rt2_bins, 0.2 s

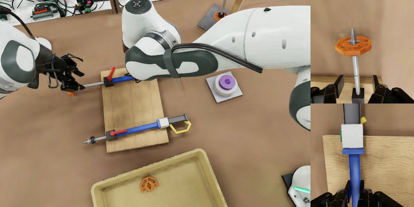R 569 -11 45, -1 11 -99, -100 2 1, 19. L 582 201 71, -2 -37 -93, 100 -4 0, 56. Camera 156 3 778, 35 -8 -93, -24 -97 0

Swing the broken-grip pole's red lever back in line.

0 128 127 128 128 128 128 255 128 105 130 121 128 128 91
